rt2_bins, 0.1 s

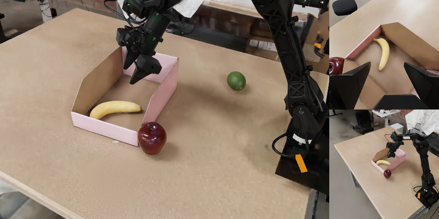R 478 26 131, 33 38 -87, 75 -66 0, 77. Camera 39 628 610, 36 -68 -64, -87 -49 3

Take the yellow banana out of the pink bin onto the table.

0 133 132 117 128 128 128 77
